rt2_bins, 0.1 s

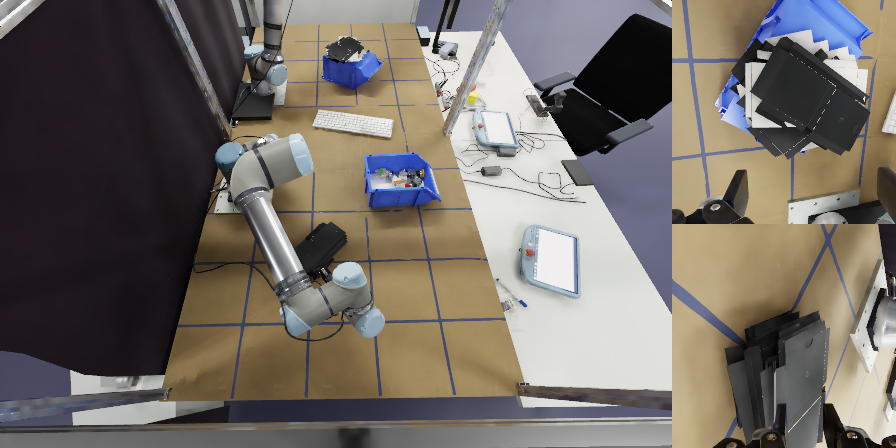R 364 -812 124, -46 66 -60, -44 41 80, 28. L 498 599 420, -9 -27 -96, 4 -96 27, 87. Camera 421 -1131 1018, 0 49 -87, 100 -1 -1

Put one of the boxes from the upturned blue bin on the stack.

0 134 139 131 134 121 131 173 128 128 128 128 128 128 2
